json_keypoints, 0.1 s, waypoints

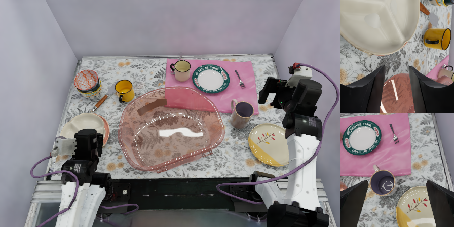R 298 -351 285, 91 -6 -41, -10 -99 -8, 91. L 177 335 143, 67 39 -63, 72 -17 67, 38. Camera -186 20 958, 51 2 -86, 0 -100 -2
{"right": {"points": [188.7, -343.7, 335.0, 303.4, -296.4, 289.7, 291.9, -406.0, 281.0]}, "left": {"points": [96.3, 288.1, 218.8, 198.2, 329.8, 162.9, 156.0, 339.8, 123.9]}}

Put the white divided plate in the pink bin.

{"left": {"points": [91.7, 301.1, 218.6, 176.9, 358.8, 150.3, 131.1, 354.4, 114.4]}}
